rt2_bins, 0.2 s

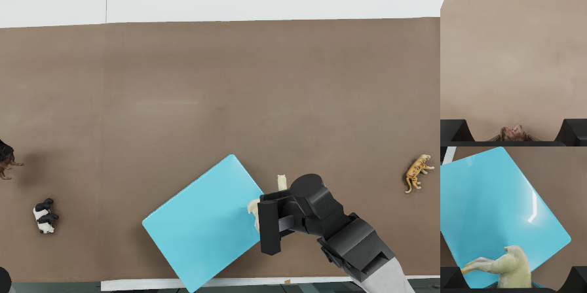R 361 -104 174, 8 63 -77, 99 6 15, 39. L 520 632 69, 48 13 -87, 25 -97 0, 33. Camera 409 8 865, 14 1 -99, -2 -100 -1

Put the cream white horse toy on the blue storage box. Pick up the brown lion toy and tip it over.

0 122 144 124 128 129 132 255 128 128 128 128 128 128 255
